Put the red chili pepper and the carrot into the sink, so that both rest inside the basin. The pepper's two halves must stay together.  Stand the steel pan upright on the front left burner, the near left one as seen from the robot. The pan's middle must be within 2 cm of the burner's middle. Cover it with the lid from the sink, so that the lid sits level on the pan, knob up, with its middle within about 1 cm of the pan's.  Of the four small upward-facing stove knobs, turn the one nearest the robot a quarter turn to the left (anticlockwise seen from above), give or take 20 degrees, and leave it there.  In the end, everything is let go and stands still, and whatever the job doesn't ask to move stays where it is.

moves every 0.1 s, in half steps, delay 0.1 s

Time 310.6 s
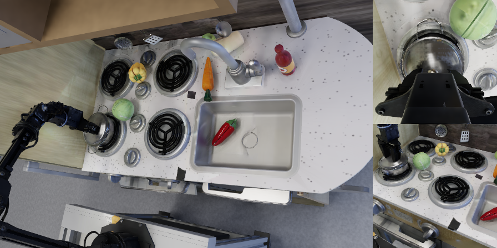C557 R342660311502600497405503530034

R540446518506500502500
R585468523510498501500
R621486530515498499500
R639498532524496498500
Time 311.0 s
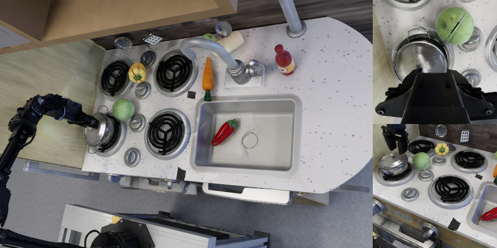C557 R354654316501600502404500527034

R640506530530492498500
R641512528534490495505
R642518524534490493505
R640514524532490492506
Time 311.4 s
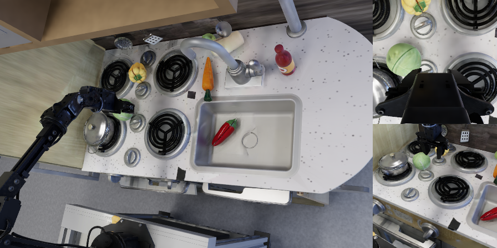C557 R380657322502597526401498514038

R642510524532492492500
R644516525530492494500
R648516524529494491500
R634518522522498491500
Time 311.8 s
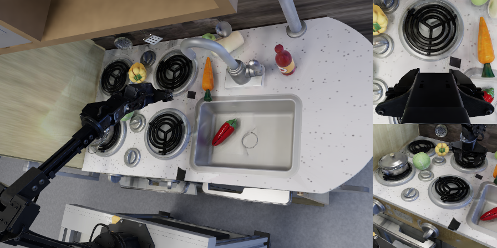C557 R406660328501589546400501502041

R621522519515502495500
R583526517508502496500
R551526512
R523512506
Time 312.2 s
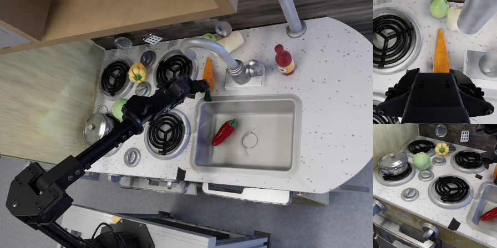C557 R422665331503586552400502503041

R512500502
R513494500
R513494500
R513494500
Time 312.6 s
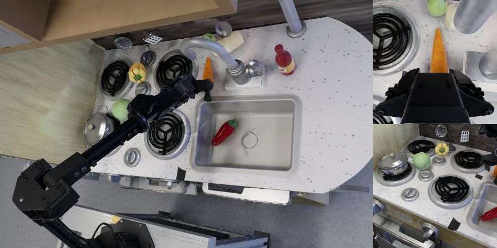C557 R423666331503586552400502502041

R509496499
R504498499
hold
hold
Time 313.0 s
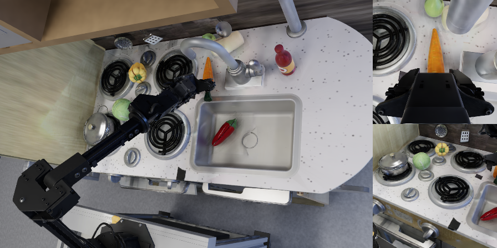C557 R424666331504585552400503503041

R499510510
R496522518
R495532521
R496536522
R493530521
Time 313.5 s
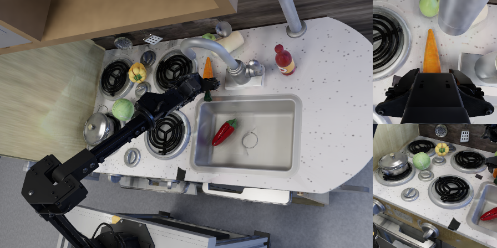C557 R425670333505585552400503505041

R491524518
R492512512500496500475
R493504508500498500475
R492502504500498500487
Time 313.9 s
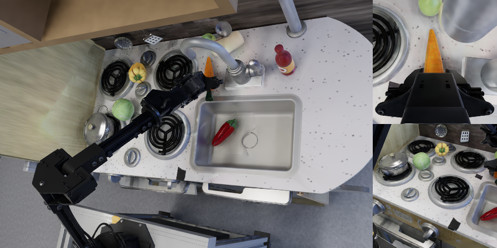C557 R425673336504585552400503504029

R492502504500498500491
R492502504500498500491
R490502503500498500491
R493484491
R497470478
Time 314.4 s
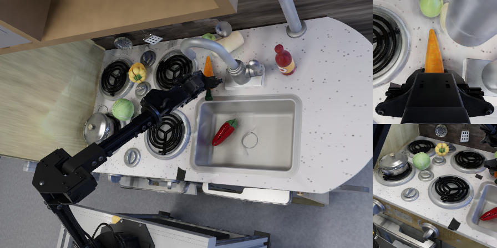C557 R425673336504585552400503503026

R500464475
R502458475
R502476482
R504488489
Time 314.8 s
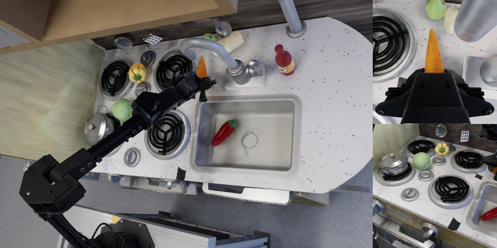C557 R423667334504584553400503503026

R505494493
R503496492
R503496492
R503496492
R502498494
R503498497
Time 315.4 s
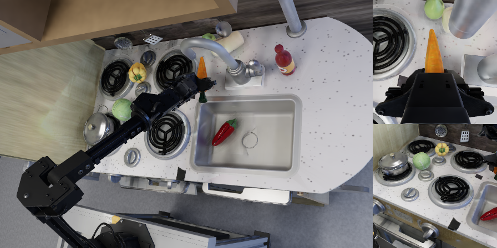C557 R424667333504585553400503503026

hold
hold
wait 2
R501484492
R502466484
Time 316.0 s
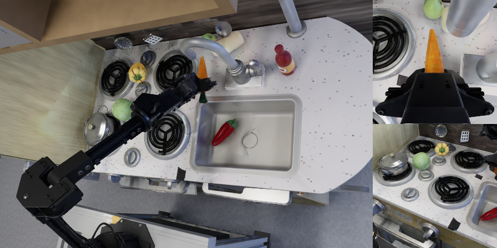C557 R424667332504585553400502503026

R508460458
R514466435
R529502406498504499490
R538532392
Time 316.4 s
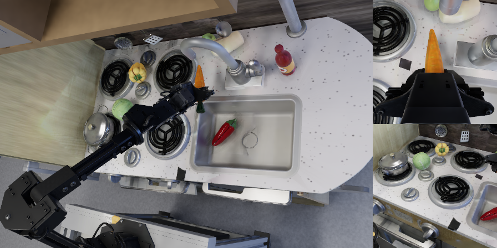C557 R426661320504585552400504500026

R547564391497506503490
R553582398497506501490
R564586431497508501490
R566596456494508504490
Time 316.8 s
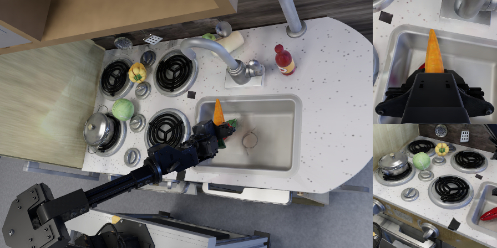C557 R434672302503585552400504499026

R548582483
R535566496
R515548505
R505538510
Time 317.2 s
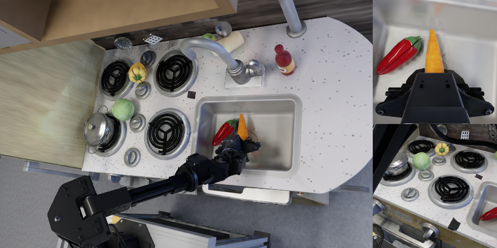C557 R442687298502586550400502501026

R504522508
R502510507
R502506505
R505504504
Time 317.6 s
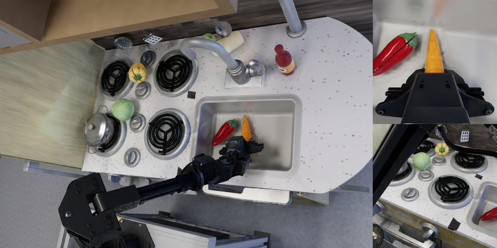C557 R442689298503587550400502502026

R503506503
R502506505
R501504503
hold
hold
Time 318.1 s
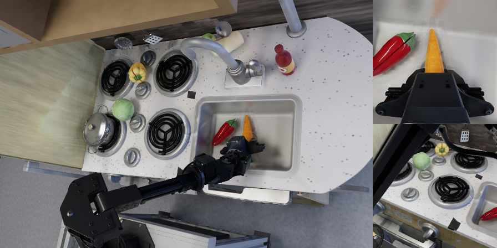C557 R443690298504587550400503503026

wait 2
R499500502500500500514
R500500500500500500513
R500500500500500500508
hold
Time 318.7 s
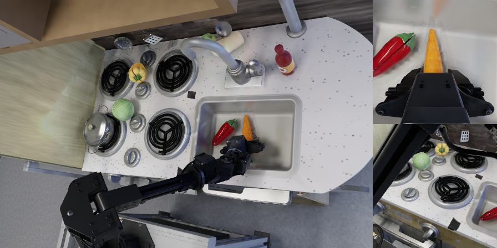C557 R443690298504587550400503503038

hold
hold
R499474491
R498450482
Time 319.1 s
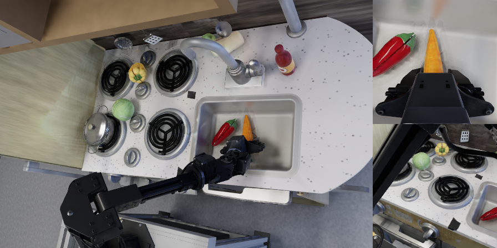C557 R443690298504587550400503503038

R500408483500500500510
R496376486502500501510
R505390491503500497508
R509418493
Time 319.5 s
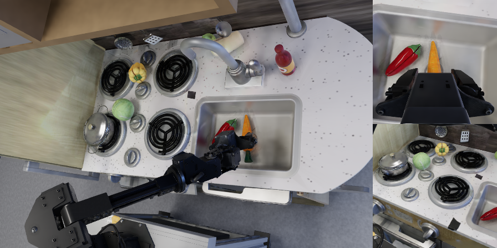C557 R443672298504586550400503503047

R505458493
R505482493
R503492492
R503494492
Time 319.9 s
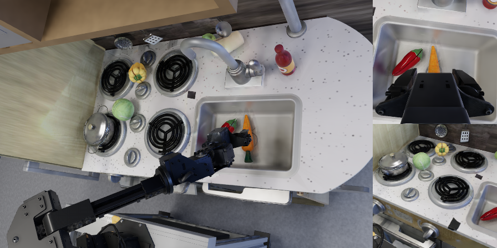C557 R442666297503586551400503502050

R503494492
R503494492
R502494494
R501496498
hold
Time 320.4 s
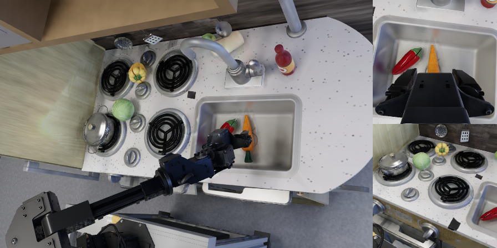C557 R443665297504586550400503503050

hold
hold
hold
hold
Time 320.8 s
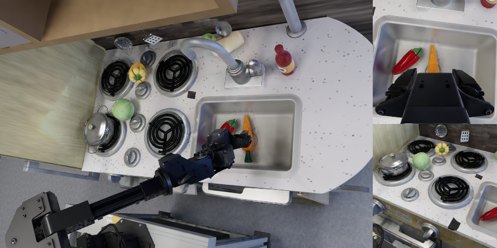C557 R443665296504586550400503503050

hold
hold
hold
hold
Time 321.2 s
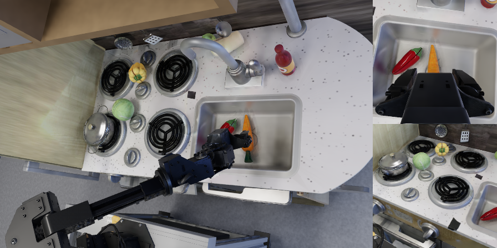C557 R443665296504586550400503503050

hold
hold
hold
hold
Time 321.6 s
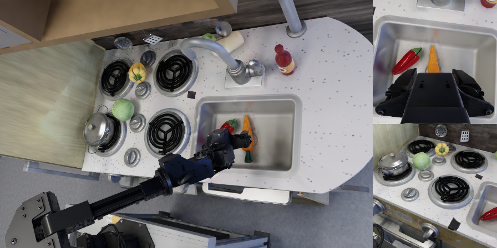C557 R443665296504586550400503503050

done
